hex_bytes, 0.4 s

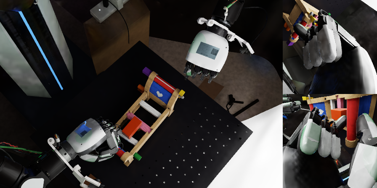R -77 823 203, 33 90 28, -57 43 -70, 16, tips 38 93 69, 39 51 73, 24 75 5, 40 72 -8, 55 70 -19. L 152 743 421, -33 92 23, -38 10 -92, 33, tips 17 -102 82, 17 -43 83, 14 -73 18, 31 -73 7, 48 -74 -3. Camera 913, 0 91 41, 100 0 0

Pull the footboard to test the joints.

8047EB7EC81580A7FD8A17FD8428108027C481580080080080080080080080080080080080080080080099E800800800800800800800800800800800800800800800
